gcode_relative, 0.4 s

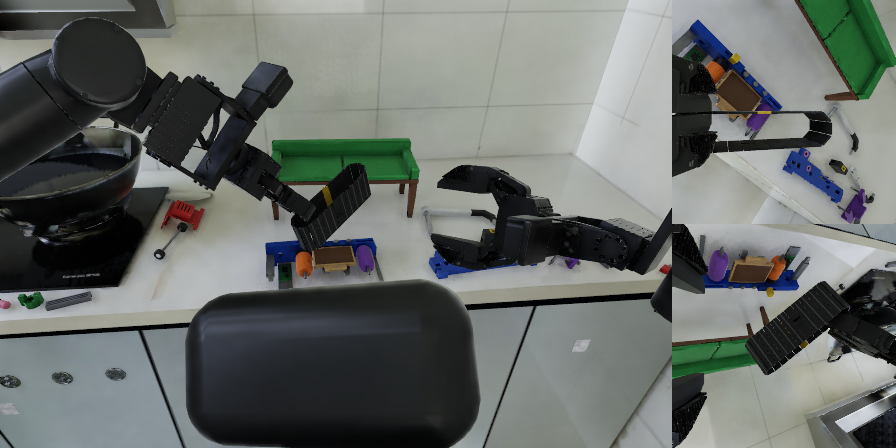R 471 -178 220, 73 64 -25, 40 -11 91, 71. L 501 32 216, 45 -49 -75, -75 -67 -1, 2. Camera -67 20 562, 83 -7 -55, -8 -100 0

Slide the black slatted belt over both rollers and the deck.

T1 G91 G1 X2.5 Y30.2 Z-0.3 A-6.7 B-11.3 C10.1 S71.1
T2 G91 G1 X0.0 Y0.3 Z0.5 A0.0 B-0.2 C0.0 S0.0
